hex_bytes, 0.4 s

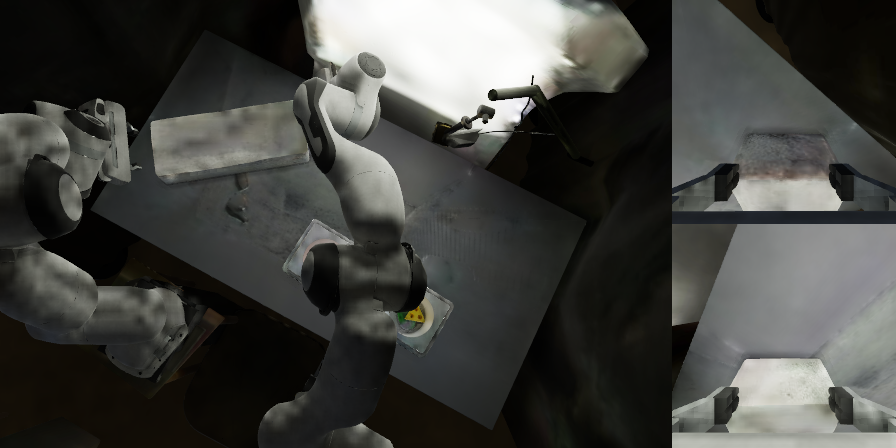R -44 1239 498, -42 90 -7, 16 -1 -99, 77. L -510 1238 421, 42 90 7, -16 0 99, 77. Camera 1340, 0 98 18, 100 0 0

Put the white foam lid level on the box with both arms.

8AA7A491780080080000086686592E7F8800803019
